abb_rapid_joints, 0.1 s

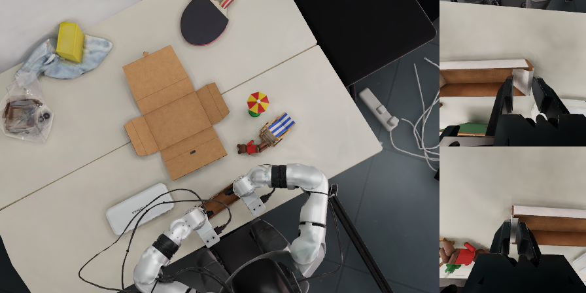R joints -79 -54 79 -6 -20 -33 70, 233 -95 22, 0 -1 -100, -7 100 0, 9. L joints -79 49 -79 -12 18 -16 -74, 224 68 28, -1 0 -100, -8 100 0, 27. Camera 223 -8 1354, 12 -7 -99, -50 -87 0
T_ROB_R: MoveAbsJ [-78.7,-53.6,78.8,-5.7,-20.4,-33.1,70.4], vmax, fine, tool0;
T_ROB_R: g_MoveTo 8.7;
T_ROB_L: MoveAbsJ [-78.7,49.5,-78.8,-12.5,17.8,-15.9,-73.8], vmax, fine, tool0;
T_ROB_L: g_MoveTo 27.3;

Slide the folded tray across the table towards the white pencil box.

T_ROB_R: g_MoveTo 4.4;
T_ROB_L: MoveAbsJ [-78.9,50.1,-80.0,-12.6,18.8,-15.4,-72.4], vmax, fine, tool0;
T_ROB_L: g_MoveTo 16.1;
